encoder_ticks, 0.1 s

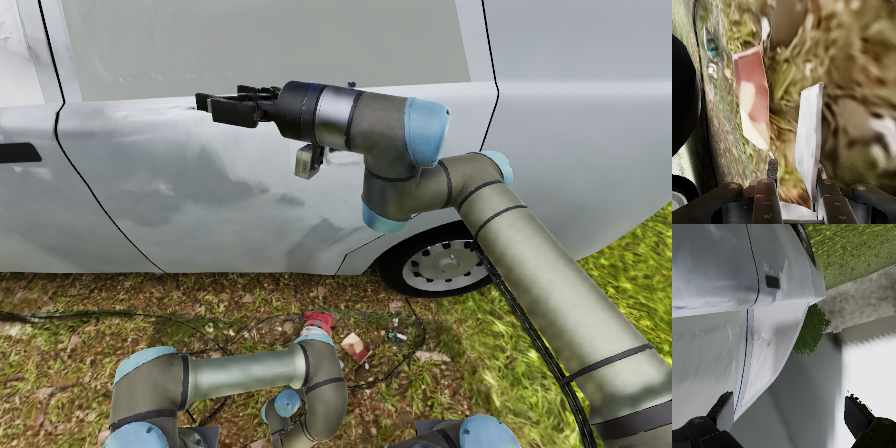R joints 104 -100 99 -175 -38 15, 398 131 1174, 40 91 -5, -86 40 32, 88. L joints 16 29 86 -256 -59 260, 386 -37 42, 68 -50 -54, -30 48 -82, 25. Camera -48 -23 1409, 65 -3 -76, -3 -100 2
3230,913,3174,62,1615,2219,88,2230,2375,3023,-865,1375,5010,25

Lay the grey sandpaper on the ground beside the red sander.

3230,913,3174,62,1615,2219,87,2249,2374,3030,-877,1360,5024,25
